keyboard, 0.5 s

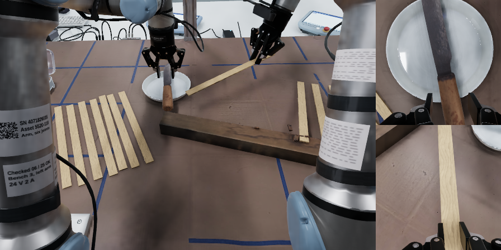R 220 480 782, -38 90 -24, -53 0 85, 23. L -90 502 735, 0 100 -3, 99 0 -12, 45. Camera 601, -2 71 70, 100 3 0

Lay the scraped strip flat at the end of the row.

R> a39 f8 s35 k1 e12 j2 x23 L> d34 r31 s19 i1 e33 l1
